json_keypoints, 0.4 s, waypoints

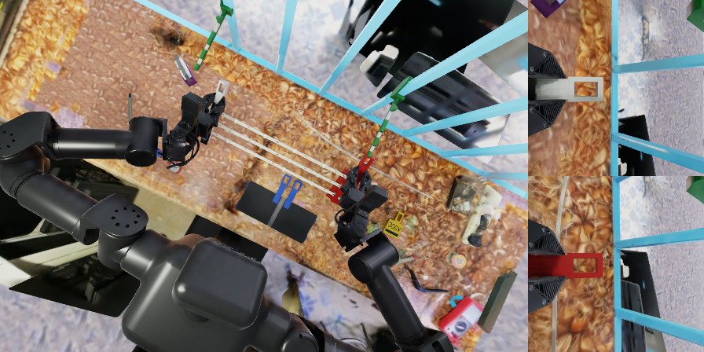R 463 -250 125, 75 5 -66, 7 -100 0, 24. L 422 287 128, 76 7 -64, 8 -100 -1, 24. Camera 295 32 996, -1 -1 -100, 52 -86 0
{"right": {"points": [372.4, -256.4, 203.6, 461.2, -228.0, 124.9, 464.4, -271.9, 125.0]}, "left": {"points": [330.4, 279.0, 205.3, 423.6, 265.0, 127.8, 420.1, 308.8, 128.1]}}

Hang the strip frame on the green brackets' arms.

{"right": {"points": [309.5, -234.1, 214.2, 423.9, -215.1, 181.6, 425.4, -235.1, 181.4]}, "left": {"points": [266.0, 298.4, 215.9, 382.0, 297.9, 183.4, 380.4, 317.9, 183.7]}}
